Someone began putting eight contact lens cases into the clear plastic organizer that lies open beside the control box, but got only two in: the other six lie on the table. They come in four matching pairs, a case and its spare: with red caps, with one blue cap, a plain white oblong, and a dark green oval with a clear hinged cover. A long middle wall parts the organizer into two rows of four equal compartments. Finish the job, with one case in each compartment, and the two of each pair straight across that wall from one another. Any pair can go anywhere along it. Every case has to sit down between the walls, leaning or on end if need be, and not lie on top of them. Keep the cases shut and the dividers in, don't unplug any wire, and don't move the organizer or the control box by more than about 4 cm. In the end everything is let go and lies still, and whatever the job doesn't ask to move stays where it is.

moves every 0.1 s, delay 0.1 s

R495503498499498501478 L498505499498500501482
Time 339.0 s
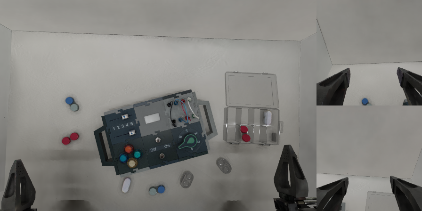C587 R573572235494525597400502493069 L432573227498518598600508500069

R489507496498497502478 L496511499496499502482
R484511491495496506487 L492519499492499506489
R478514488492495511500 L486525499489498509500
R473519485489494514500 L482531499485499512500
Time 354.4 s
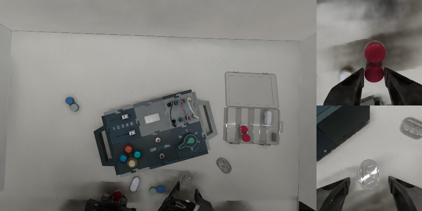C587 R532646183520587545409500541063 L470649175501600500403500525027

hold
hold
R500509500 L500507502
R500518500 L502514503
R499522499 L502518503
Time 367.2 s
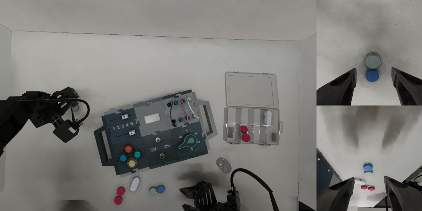C587 R525637176449586491482499598048 L426647252499600500419500441049

R474513499501498499500
R473513498501497499500
R476511499
R484507500
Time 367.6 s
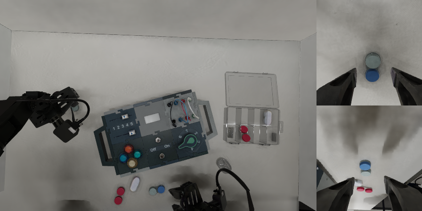C587 R516642175450586490480500598048 L426647252499600500419500441049

R487506502
R487506503500499500500
R487505503
R488505503
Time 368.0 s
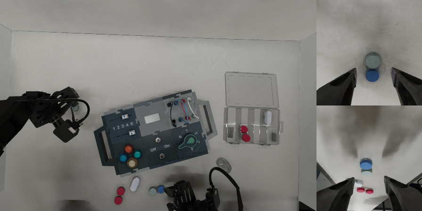C587 R513644175450586490480500598048 L426647252499600500419500441049

R489505502501498500500
R490505502
R489504502
R491503502
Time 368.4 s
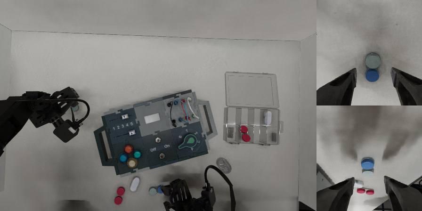C587 R510645175451586489479500598048 L426647252499600500419500441049

R494502501
R495501501
R496501501
R496500501
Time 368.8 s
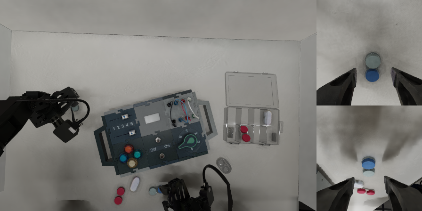C587 R509646175451586489479500598048 L426647252499600500419500441049

R497501501
R497500501
hold
hold
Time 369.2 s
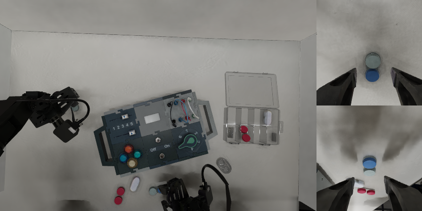C587 R508646175451586489478499598048 L426647252499600500419500441049

hold
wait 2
R501510500 L500510499
R501519500500500499500 L500519499
R502523499 L500526499
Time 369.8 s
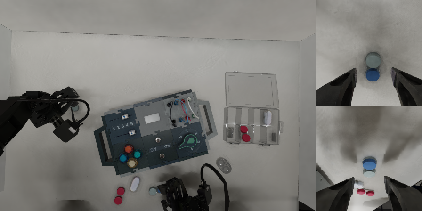C587 R508648175451586489477499597048 L426647253499600501419500441049

R501522500 L500529497
R500514500 L501520497
R499506501 L500513496
L501508497
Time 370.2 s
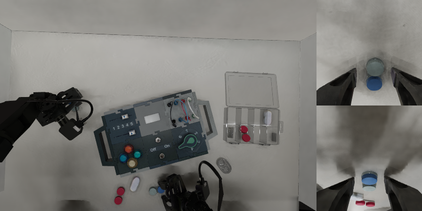C587 R509654175452587490477499597048 L426653253499600502419501441049

L500507497
L500508496
L500507497
R501500499499500500466 L500505497499501500465
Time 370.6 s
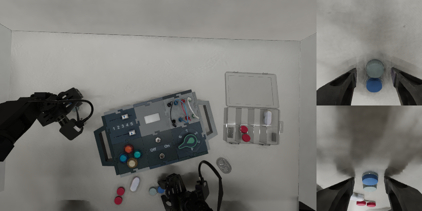C587 R508655176452587490478499597048 L426654253499600501419500441049

R501499500500500500466 L500503499500501500465
R501500500500500500478 L500502499500500500476
R500500501500500500489 L500502498499500500489
R501500500500500500489 L500501498499501500489
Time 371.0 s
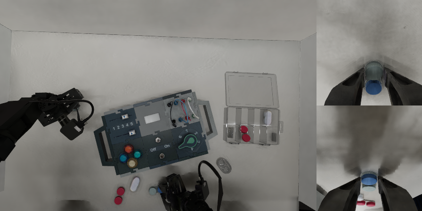C587 R508655175451587489477499597026 L426655253499600501419500441026

R501500500500500500489 L500502498499500500489
R501497500 L500495498
R501494500 L501488498499501500490
R503490501501499499490 L501474496500503500490
R506487503501498499490 L502460495501505500490
R507490503 L503461497502505500490
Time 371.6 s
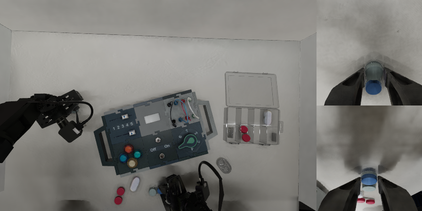C587 R508652176452587489476499597026 L426652250499600498418499442026

R509491504502497499490 L506461494502505500490
R511492504503496498490 L509459490502506500490
R512491505503496498490 L512455488502507500490
R510494503502497498490 L511467492502505500490
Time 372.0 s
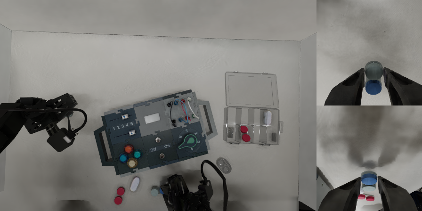C587 R510649177453588489473497596026 L427640247499600498415499447026

R511495503501497498490 L514470490502506500490
R513495503502496497490 L517469484502507500490
R514493506502496497490 L520464480502508500490
R510495503502497498490 L515474486502505500490
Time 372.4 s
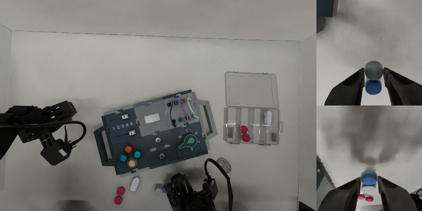C587 R514647179456589490469495595026 L431631241499600499412499452026

R511495504502497498490 L517478485502505500490
R513494505502496498490 L520478479501506500490
R516492507503495498490 L525475475501507500490
R511495504502496498490 L519481483502505500490
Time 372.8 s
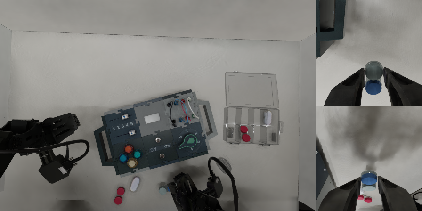C587 R517644182458590491465493593026 L437624234499600499409499458026

R512495505502496498490 L521485482501505499490
R515494505502495497490 L523485478501505499490
R518492509503495497490 L529483473501507500490
R513494506502496498490 L522488480501505500490
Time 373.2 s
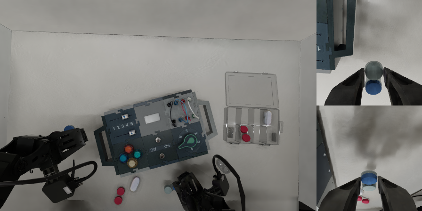C587 R522642184461592491459492591026 L444619227499600500407499464026

R514494508503495497490 L523491480501505500490
R517492511504494497490 L525492478501505500490
R521489515505493497490 L532491472501507499490
R514492513504496498490 L524493481501505499490
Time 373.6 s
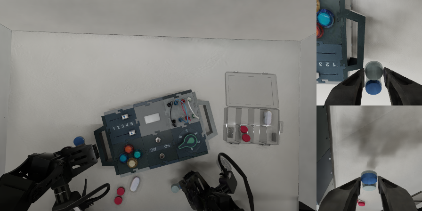C587 R528640186465593491452490587026 L452616219499600500405499470026

R517491516504494497490 L523495481501505499490
R522489519505492496490 L526497478500505500490
R528486524507490495490 L534497473500507500490
R519490518505493497490 L525497482501505499490
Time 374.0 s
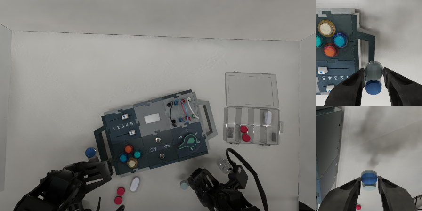C587 R535637191470595493445488583026 L461615212499600500403499476026

R520490519506492496490 L525499482501505499490
R525489522507490495490 L527502480501505499490
R531486527508488495490 L535502475501507500490
R522490520506492496490 L525501482500505500490
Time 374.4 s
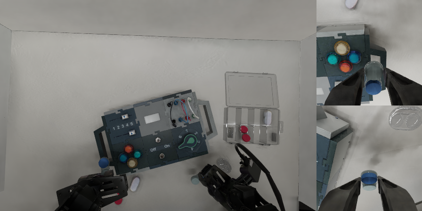C587 R543634197475597496435486575026 L470616205499600500402499482026

R522490520506493496490 L525503483500505500490
R525489523507490496490 L529505483500505499490
R532488528508489495490 L536509478500507499490
R523491522506493496490 L527506484500506499490
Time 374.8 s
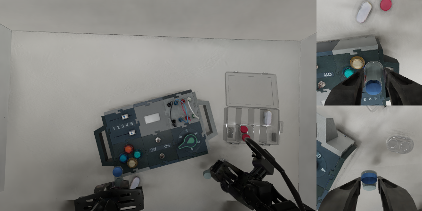C587 R552631203480598500426485566026 L479617198499600500401499488026

R522492522506493496490 L528507486500505500490
R525491526507490495490 L533508486501505499490
R532490530508489494490 L540510483501507499490
R523492523506493496490 L530506489501506499490
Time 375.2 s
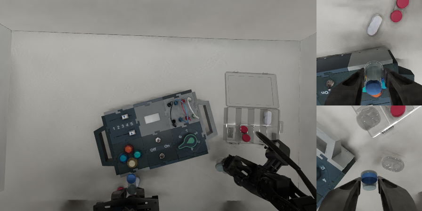C587 R561628210485599505418485556026 L488621192499600500400499495026

R523494522506493496490 L530508491501505499490
R526494526507490495490 L535511491501505498490
R533493531508489494490 L541514487500507498490
R524494524506493496490 L532508490500505498490
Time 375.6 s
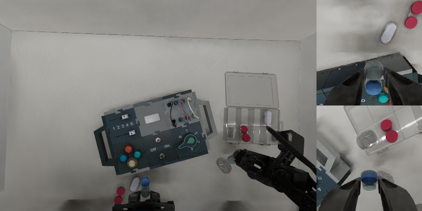C587 R570626217490599510412486545026 L497625188499600500400499501026

R523495525507493496490 L531510493500504499490
R525497528507491496490 L536513494501505498490
R531497533508490495490 L541517492501506498490
R523497525506494496490 L531511493501505498490
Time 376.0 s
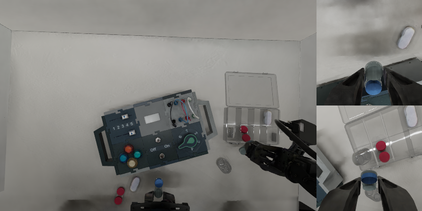C587 R578626224493599516406488533026 L507630186499600500400499507026

R521498525507494496490 L532511496501505498490
R523500528508491495490 L535515499500505499490
R528501533508490494490 L541519499500507498490
R522500525506494496490 L530512498501505498490
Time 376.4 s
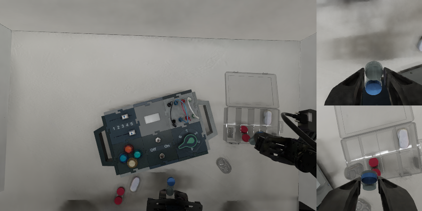C587 R586626232496598521403491522026 L517636185498600500401498513026

R519502524506494496490 L529512500501505498490
R517504525507493496490 L530512502501505498490
R518505526507493496490 L530513503501506498490
R516503524506495497490 L527510503500505498490
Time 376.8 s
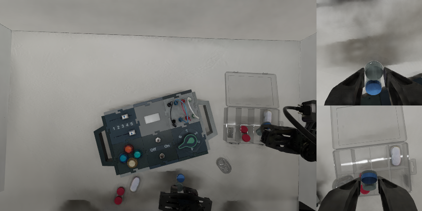C587 R592629239498596526401495512026 L525642185498600500402498518026

R512501519505497498490 L522507502500504498490
R510501517505497498490 L519504502501503498490
R508501515505498499490 L517503501501503498490
R507501514504498499490 L516501501501503498490
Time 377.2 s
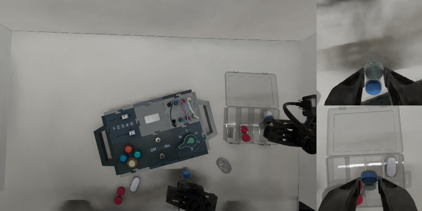C587 R595631243499595530400497507026 L530647186498600500402498522026

R506500513504499499490 L514500501500502498490
R506499513504499499490 L514500501500503498490
R507499513504499498490 L514500501500502498490
R506499513504499498490 L514500501501502498490
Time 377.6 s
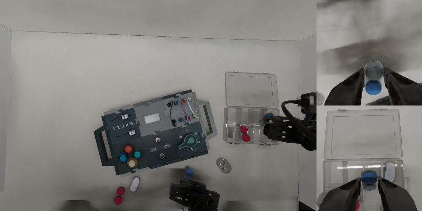C587 R596633245499595532400498504026 L532649187498600500403498524026

R505498511503499499490 L512498501
R504496509 L510496500
R503495508 L510494499
R503495506 L508494498
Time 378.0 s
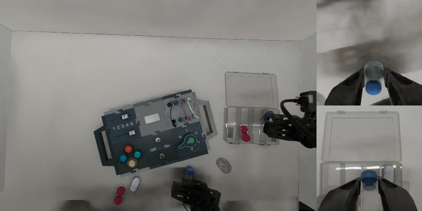C587 R597633247499595533400499502026 L534650188498600500403498524026

R503495506 L508494499
R503495506 L508494499
R502496505 L507494500
R501497503 L504496500
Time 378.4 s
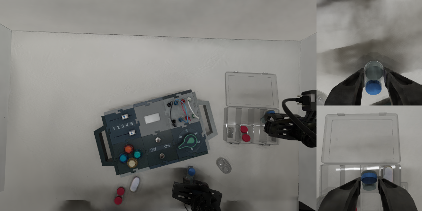C587 R598633248499594533400498503026 L535650188499600500403499525026

R501498503 L503497500
R501499502 L502497500
L501497500
L501498500
